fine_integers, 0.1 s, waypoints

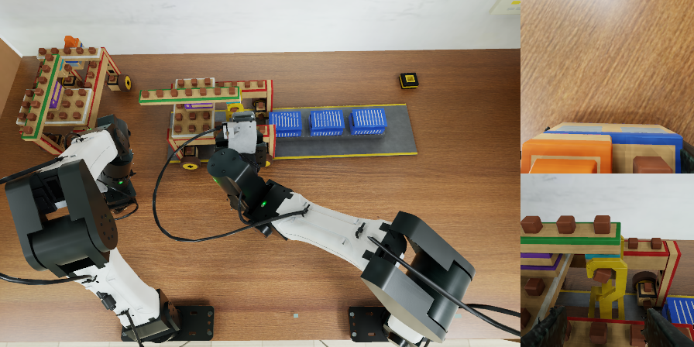R 396 92 189, 96 12 -27, 11 -99 -6, 48. L 286 422 21, -25 42 -87, 87 50 -1, 63. Camera 60 36 785, 36 1 -93, 0 -100 -1
39578,9211,18946,-24135,-798,-18244,4792,28579,42178,2080,-13439,-23147,-3318,6296

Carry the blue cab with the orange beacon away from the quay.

39571,9189,18941,-24069,-889,-18204,4898,28402,42839,1881,-13253,-22913,-3271,2197
